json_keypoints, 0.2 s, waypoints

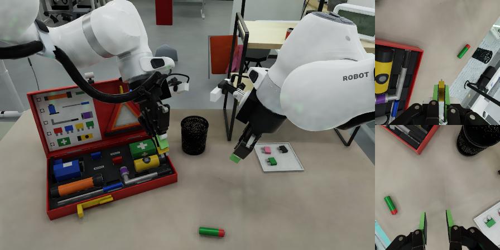R 373 -122 141, 13 27 -95, 89 -45 -1, 36. L 402 69 144, -52 -30 -80, -58 -57 59, 8. Camera -83 26 582, 79 -4 -61, -2 -100 3
{"right": {"points": [357.5, -153.9, 256.0, 347.8, -108.7, 141.7, 398.0, -134.4, 141.2]}, "left": {"points": [464.5, 104.7, 240.3, 393.9, 60.6, 152.7, 410.2, 76.7, 136.0]}}

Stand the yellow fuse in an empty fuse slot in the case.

{"right": {"points": [378.5, -163.9, 245.8, 363.6, -129.1, 128.5, 415.1, -150.5, 128.9]}, "left": {"points": [470.2, 119.5, 236.7, 409.1, 84.4, 139.1, 422.2, 95.5, 128.9]}}
